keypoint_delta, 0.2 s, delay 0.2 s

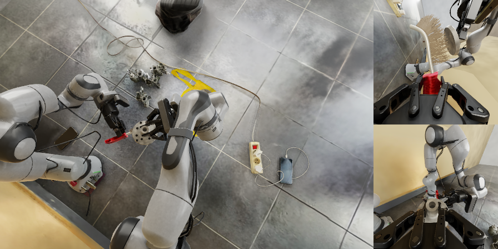R -180 786 154, -89 39 -23, -25 0 97, 32. L -313 906 155, 51 -2 -86, -13 -99 -5, 52. Camera 1240, -1 97 22, 100 1 0

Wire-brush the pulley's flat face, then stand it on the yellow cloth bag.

R500500500492500531508500469 L496511499508539503497460499
